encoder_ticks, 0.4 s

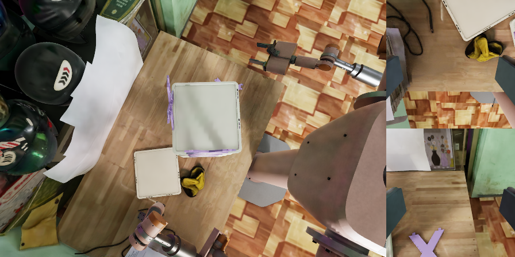R joints 60 -74 -80 -120 19 24 0, 364 -410 377, 92 0 -40, 0 -100 -1, 78. L joints -115 -85 103 -109 -13 133 -19, 453 417 403, -1 0 -100, 1 -100 0, 78. Camera 406 157 1360, 7 -13 -99, -90 -43 -1
2733,1204,1133,687,2263,2326,2051,78,737,1079,3216,809,1897,3556,1833,78

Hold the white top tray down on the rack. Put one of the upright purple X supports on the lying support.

2738,1231,1104,684,2286,2242,2056,78,728,1045,3135,793,1832,3561,1833,64
